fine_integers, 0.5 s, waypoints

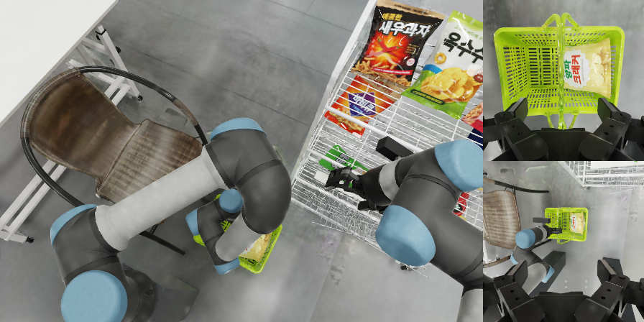R 442 -117 961, -4 32 -95, 2 -95 -32, 85. L 380 138 388, 0 -5 -100, -1 -100 5, 85. Camera 151 -5 1656, 34 18 -92, 47 -88 0
44237,-11711,96064,-28192,-347,498,8483,37977,13794,38766,30918,-169,-64,8477

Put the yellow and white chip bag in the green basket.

44239,-11712,96067,-28200,-353,474,8494,37795,13881,43477,30940,-168,-115,8482
